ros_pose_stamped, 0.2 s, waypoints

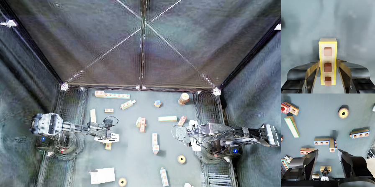R -1 -253 265, 0 30 -95, -100 0 0, 46. L 18 202 23, 0 1 -100, -2 -100 -1, 31. Camera -220 6 1246, 44 0 -90, 3 -100 2
right_pose: {position: {x: -0.0007, y: -0.2534, z: 0.2646}, orientation: {x: -0.699, y: 0.699, z: 0.107, w: 0.106}}
right_gripper: {position: 0.0461}
left_pose: {position: {x: 0.0180, y: 0.2023, z: 0.0225}, orientation: {x: -1.000, y: 0.010, z: 0.000, w: 0.003}}
left_gripper: {position: 0.0307}

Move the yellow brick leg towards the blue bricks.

right_pose: {position: {x: -0.0016, y: -0.2538, z: 0.2637}, orientation: {x: -0.699, y: 0.699, z: 0.108, w: 0.104}}
right_gripper: {position: 0.0473}
left_pose: {position: {x: 0.0180, y: 0.2023, z: 0.0285}, orientation: {x: -1.000, y: 0.018, z: -0.001, w: 0.002}}
left_gripper: {position: 0.0000}
